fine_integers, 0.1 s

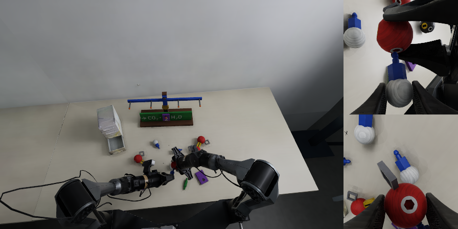R 217 -49 81, 22 41 -88, -83 -39 -39, 45. L 157 -12 90, 21 -79 -57, -19 -61 77, 29. Camera -87 -25 983, 56 -3 -83, -9 -100 -3
21740,-4855,8052,-22846,13551,320,4501,15676,-1167,8979,21972,-935,3411,2884

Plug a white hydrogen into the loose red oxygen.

21754,-4842,8080,-22846,13550,319,0,16159,-1394,8994,21954,-894,3435,0
